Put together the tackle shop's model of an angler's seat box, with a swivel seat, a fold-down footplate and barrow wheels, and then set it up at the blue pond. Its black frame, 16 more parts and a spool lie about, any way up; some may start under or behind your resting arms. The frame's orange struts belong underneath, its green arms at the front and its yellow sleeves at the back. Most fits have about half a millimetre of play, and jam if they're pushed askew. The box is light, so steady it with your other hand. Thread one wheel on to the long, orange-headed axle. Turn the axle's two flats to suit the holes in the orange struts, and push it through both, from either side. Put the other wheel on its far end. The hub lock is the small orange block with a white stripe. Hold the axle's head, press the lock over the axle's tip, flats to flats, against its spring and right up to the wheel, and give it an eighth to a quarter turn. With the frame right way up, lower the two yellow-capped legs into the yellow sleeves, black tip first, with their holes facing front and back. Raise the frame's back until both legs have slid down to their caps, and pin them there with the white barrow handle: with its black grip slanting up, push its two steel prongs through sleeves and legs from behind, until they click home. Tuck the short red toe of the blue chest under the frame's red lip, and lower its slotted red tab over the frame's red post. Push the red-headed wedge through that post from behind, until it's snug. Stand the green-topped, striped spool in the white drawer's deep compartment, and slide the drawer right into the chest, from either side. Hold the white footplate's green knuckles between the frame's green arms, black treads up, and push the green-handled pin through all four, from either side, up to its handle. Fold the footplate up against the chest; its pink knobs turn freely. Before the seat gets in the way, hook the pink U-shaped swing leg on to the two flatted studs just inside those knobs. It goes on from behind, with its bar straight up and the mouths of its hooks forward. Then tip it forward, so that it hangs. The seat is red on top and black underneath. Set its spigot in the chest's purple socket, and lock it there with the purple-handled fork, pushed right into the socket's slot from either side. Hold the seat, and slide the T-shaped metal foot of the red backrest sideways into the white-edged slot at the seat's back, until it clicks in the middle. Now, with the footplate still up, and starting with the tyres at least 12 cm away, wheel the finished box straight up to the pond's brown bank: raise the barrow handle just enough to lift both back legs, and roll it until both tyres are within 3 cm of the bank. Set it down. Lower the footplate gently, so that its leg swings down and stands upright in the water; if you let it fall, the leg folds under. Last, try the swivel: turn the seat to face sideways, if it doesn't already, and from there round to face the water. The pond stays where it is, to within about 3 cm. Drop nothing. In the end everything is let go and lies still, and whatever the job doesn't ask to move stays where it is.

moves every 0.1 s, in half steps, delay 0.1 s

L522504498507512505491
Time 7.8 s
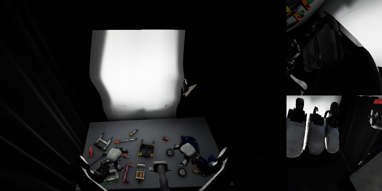C546 R562774353425566495529527408095 L459774347587549494521475594095

R498502497 L539506495514524512491
R498502497 L552506492517532512485
L554506491516532510488
L551506493517530512483
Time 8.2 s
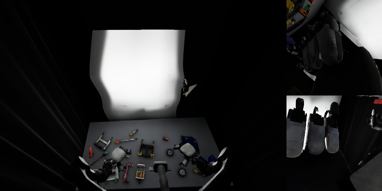C546 R562774353425566495529527408095 L466774347581557486538468587084

R498500497 L551504493518530514488
L549506492517532512483
L549506492517532512488
L548506493517530515493
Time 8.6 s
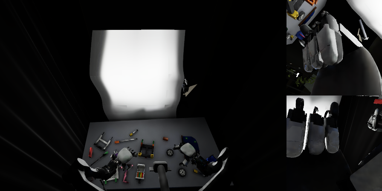C546 R562774353425566495529527408095 L476775346571566478558462572065

L551504493517530515500
L551504493518532514500
L551506490518532514500
L549508492517532515500
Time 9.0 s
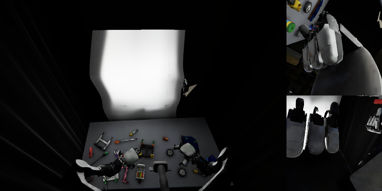C546 R562774353425566495529527408095 L484776345561575474573460555061

L548506493516530513500
L548506493518530514500
L548508493518530514500
L549508492518532514500
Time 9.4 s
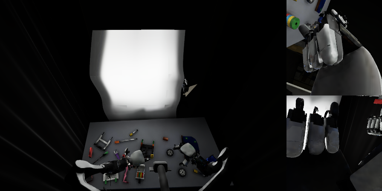C546 R562774353425566495529527408095 L495777344546585473587463531061

L551506493518532516500
L551506493520532515500
L549506494520532515500
L549508494520530515500
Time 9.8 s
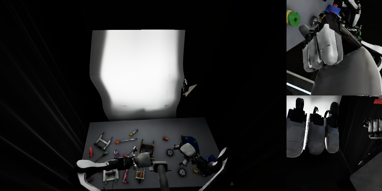C546 R562774353425566495529527408095 L504777342531592476595469506061

L550506496521530514500
L551506493518532514500
L549506494520532515500
L552506497522532515500
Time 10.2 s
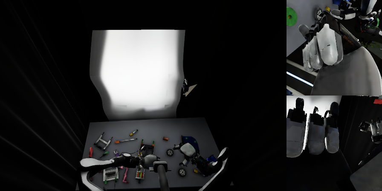C546 R562774353425566495529527408095 L514778341518597482596479483061

L553506496521532514500
L552506495520532512500
L546504494519528511500
L535504496515522509500
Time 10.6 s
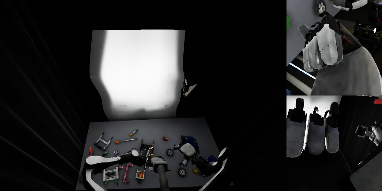C546 R562774353425566495529527408095 L523779341506600492592492462061

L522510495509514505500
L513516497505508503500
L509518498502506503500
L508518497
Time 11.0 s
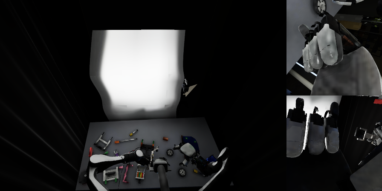C546 R562774353425566495529527408095 L527781341502600499589498454061

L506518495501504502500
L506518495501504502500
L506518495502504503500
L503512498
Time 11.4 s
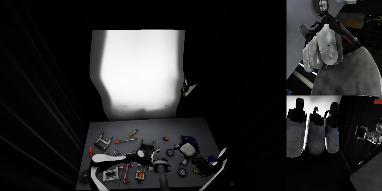C546 R562774353425566495529527408095 L529784340501600500587499451061

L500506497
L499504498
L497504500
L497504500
